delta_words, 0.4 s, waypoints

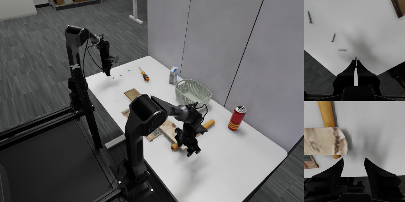R 158 767 523, -1 100 0, 57 1 -82, 56. L -296 776 1139, 1 100 0, -4 0 -100, 5. Camera 840, 0 67 74, 100 -1 0

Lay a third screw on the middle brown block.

R right 0 close 1 L right 69 up 13 near 128 tipnear 1 ccw 11 close 5
